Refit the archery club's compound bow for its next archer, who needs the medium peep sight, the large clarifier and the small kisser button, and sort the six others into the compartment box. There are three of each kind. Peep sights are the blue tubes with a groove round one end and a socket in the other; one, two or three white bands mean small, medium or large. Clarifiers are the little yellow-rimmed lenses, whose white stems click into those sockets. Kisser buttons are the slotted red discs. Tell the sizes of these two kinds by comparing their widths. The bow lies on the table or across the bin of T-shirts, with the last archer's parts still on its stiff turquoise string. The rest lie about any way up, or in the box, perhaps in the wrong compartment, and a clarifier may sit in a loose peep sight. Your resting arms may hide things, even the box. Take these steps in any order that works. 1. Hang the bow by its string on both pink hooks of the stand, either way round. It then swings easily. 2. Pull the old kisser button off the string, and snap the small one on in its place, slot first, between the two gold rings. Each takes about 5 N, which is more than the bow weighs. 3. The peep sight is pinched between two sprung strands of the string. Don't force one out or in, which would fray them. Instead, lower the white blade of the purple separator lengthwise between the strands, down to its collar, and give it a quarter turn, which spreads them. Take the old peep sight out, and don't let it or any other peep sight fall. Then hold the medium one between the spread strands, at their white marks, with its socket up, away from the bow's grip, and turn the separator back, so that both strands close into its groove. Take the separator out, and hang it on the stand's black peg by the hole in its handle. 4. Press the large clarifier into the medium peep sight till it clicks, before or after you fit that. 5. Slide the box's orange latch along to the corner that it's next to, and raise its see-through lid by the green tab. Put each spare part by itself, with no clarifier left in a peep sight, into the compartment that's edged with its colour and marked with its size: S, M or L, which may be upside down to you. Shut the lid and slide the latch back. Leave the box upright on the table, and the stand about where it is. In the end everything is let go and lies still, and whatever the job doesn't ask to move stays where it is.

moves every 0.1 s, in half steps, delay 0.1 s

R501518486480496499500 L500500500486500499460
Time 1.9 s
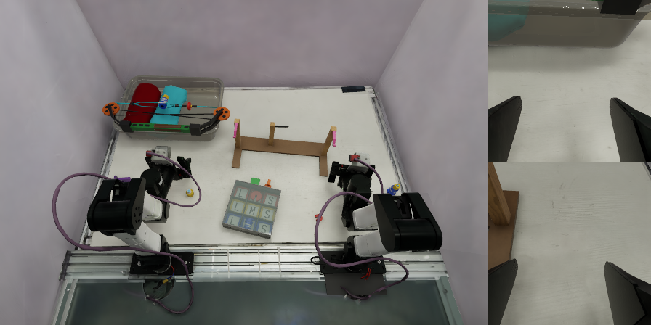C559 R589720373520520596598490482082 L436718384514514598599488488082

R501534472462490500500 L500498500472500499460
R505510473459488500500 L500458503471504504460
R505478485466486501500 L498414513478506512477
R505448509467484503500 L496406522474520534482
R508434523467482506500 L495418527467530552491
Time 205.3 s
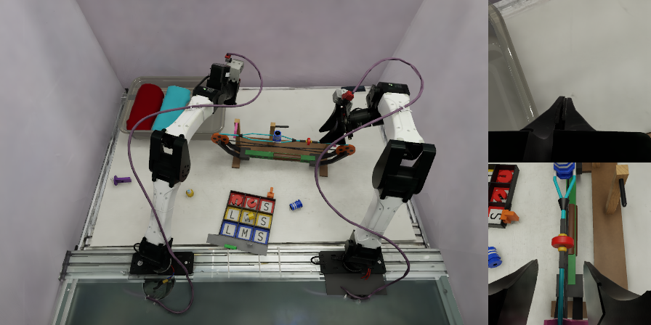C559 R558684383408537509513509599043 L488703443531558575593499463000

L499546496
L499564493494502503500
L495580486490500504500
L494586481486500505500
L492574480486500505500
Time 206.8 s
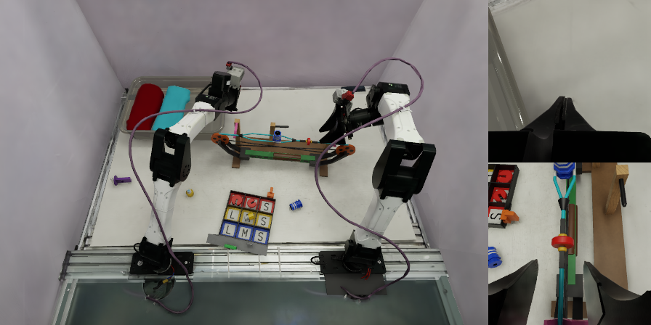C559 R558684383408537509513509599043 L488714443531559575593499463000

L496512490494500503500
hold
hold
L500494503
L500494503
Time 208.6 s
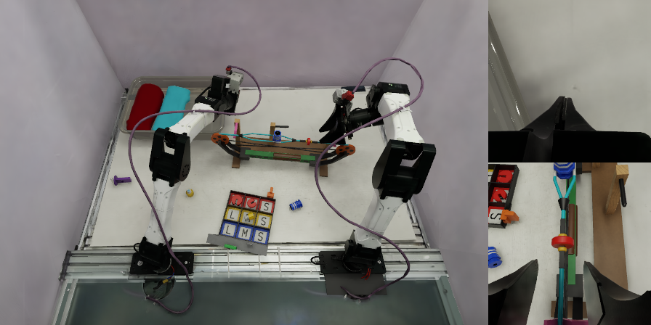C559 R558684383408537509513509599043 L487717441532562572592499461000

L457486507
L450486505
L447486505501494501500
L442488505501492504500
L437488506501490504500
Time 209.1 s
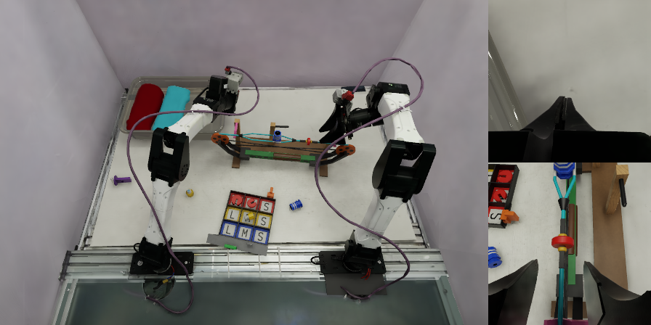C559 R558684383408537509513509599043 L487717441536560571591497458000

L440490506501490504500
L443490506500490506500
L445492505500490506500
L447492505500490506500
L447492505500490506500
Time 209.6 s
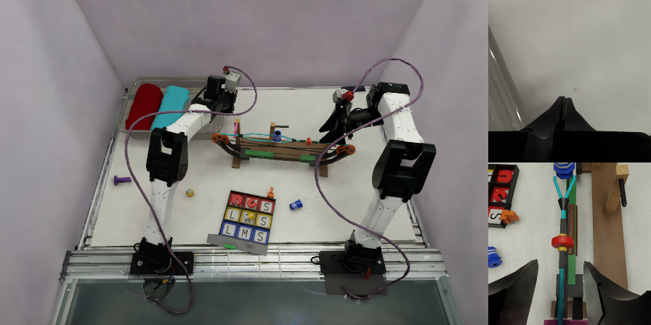C559 R558684383408537509513509599043 L486716441536560572591496458000

L447492505500490506500
L452492504500490506500
L463496504500492506500
L483500499498494504500
L499504496
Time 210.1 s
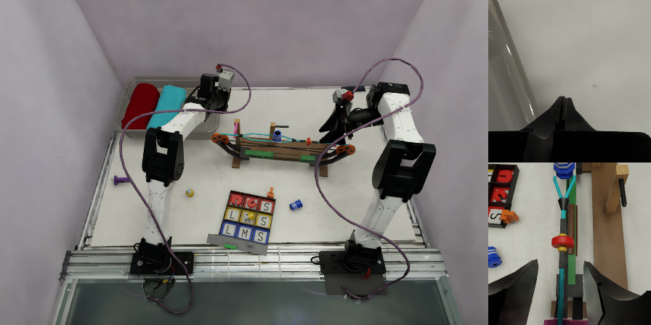C559 R558684383408537509513509599043 L478715443532559574592499462000

L509506492
L509506492
L510506493
L510506493
L510506493
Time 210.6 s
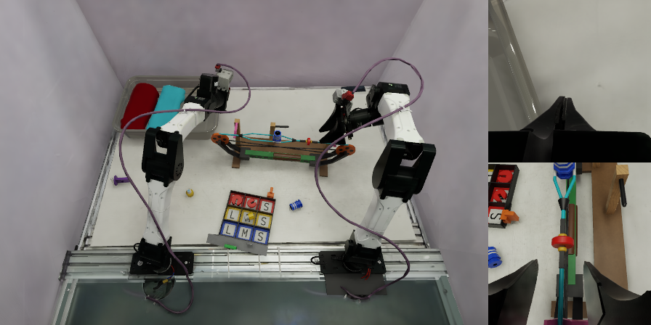C559 R558684383408537509513509599043 L478715443530560575593500463000

L510506493
L510506493
L509504495
L507502496
L506502500
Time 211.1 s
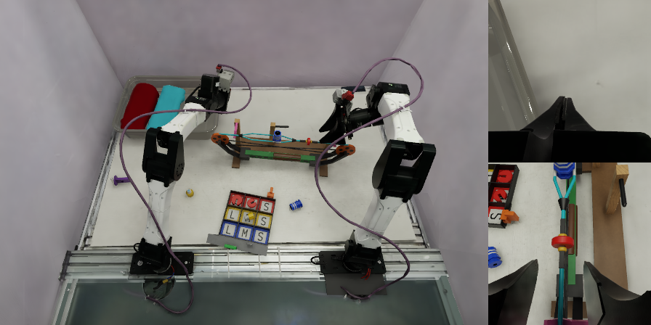C559 R558684383408537509513509599043 L478715442530561574593500463000

L506500500
L506500500
L504500502
L504500502
hold
hold
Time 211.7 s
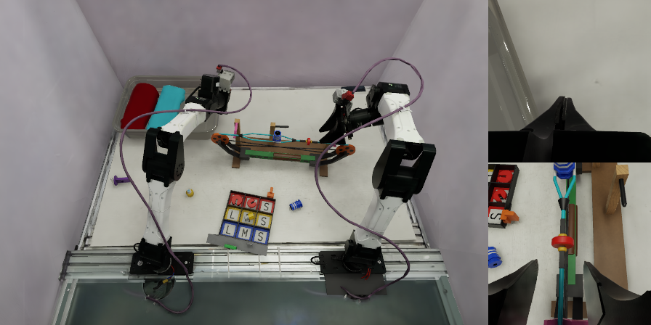C559 R558684383408537509513509599043 L478716442530561573593500462000

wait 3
L508494500500500500531
L516488496499498499531
L519480497499498501527
L506472500
L501454504
L504440507501496501500
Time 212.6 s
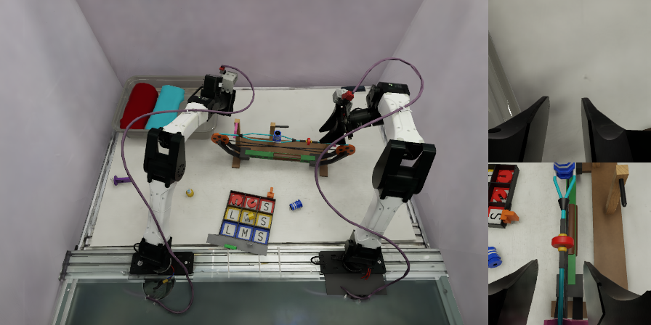C559 R558684383408537509513509599043 L481716439531564570592498461030

L505420509
L509402510506498497500
L509406510506498497500
L512416508506498497500
L512438510507500499500
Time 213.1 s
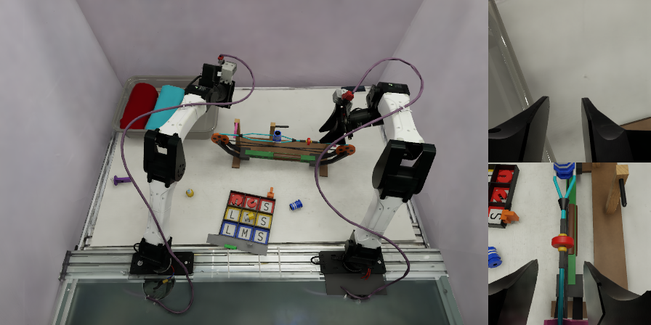C559 R558684383408537509513509599043 L481701440530564571593499462030

L512466513507500499500
L493490510503500506500
L474498507502502511500
L453492505502504520500
L439486504503506527500
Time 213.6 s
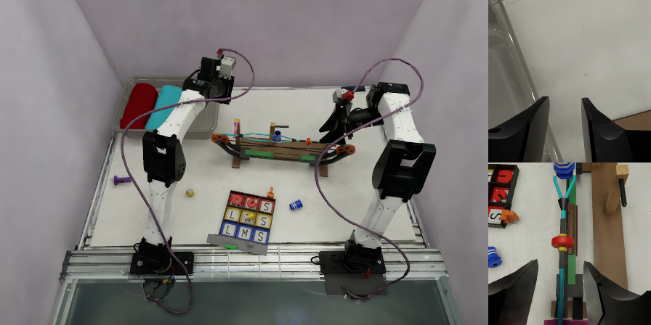C559 R558684383408537509513509599043 L479700438529566570592500462030

L411480498501508534500
L394470494501510537500
L380458485500514541500
L374444478498516545500
L373430468498520545500
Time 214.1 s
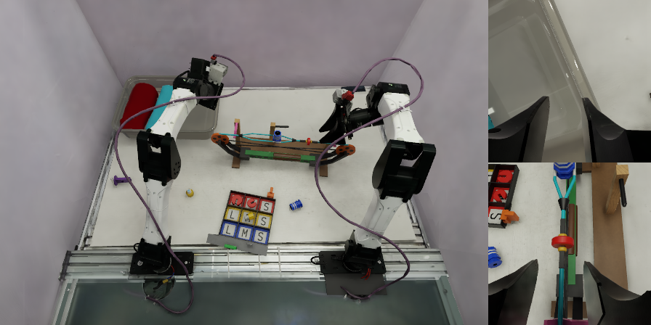C559 R558684383408537509513509599043 L460706434517578561589515457030

L373416462500522544500
L375416455498524542500
L376422451497526544500
L379438445493528542500
L382456440487528542500
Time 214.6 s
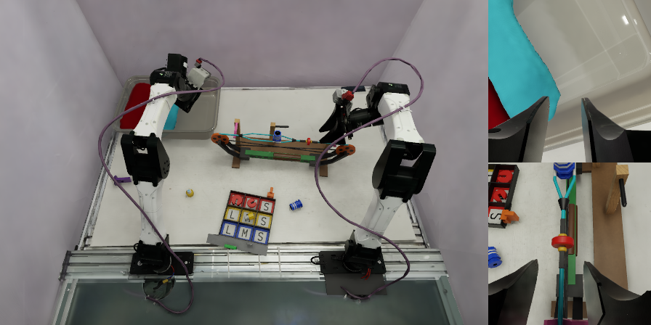C559 R558684383408537509513509599043 L437698426504584554578531446030

L384478430481530542500
L386490426477530540500
L390496419476532539500
L395494418476534536500
L400494415475536531500
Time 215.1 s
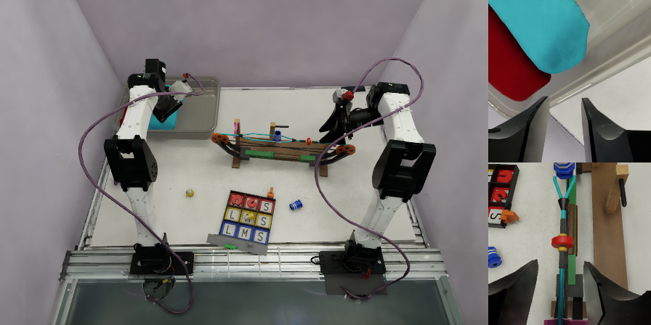C559 R558684383408537509513509599043 L416701411493592538562534430030

L405494414475536529500
L412502415475536526500
L417512413473536524500
L428522419472536520500
L435528424475534517500
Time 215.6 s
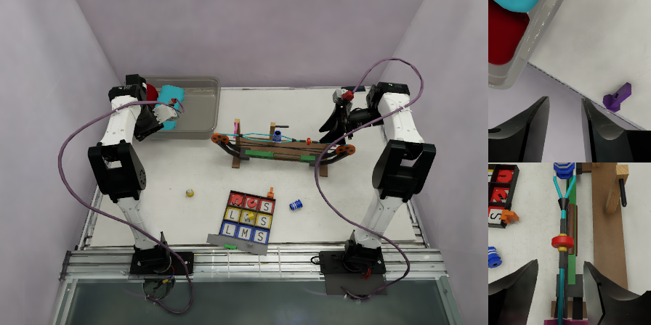C559 R558684383408537509513509599043 L399705393486597522545526414030

L442534431475534515500
L446538433478532512500
L453536440483530511500
L459538443484528509500
L465532450487526507500
